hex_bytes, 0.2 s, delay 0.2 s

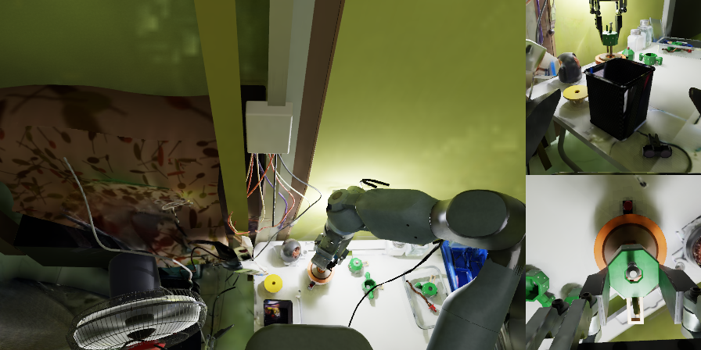R 184 1196 392, -6 99 -8, -83 0 55, 39. L -38 1172 174, 75 9 65, 65 0 -76, 101. Camera 1300, 0 87 49, 100 0 0

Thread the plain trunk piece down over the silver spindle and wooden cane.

7F77FC846800800800FF9800800800800800800002
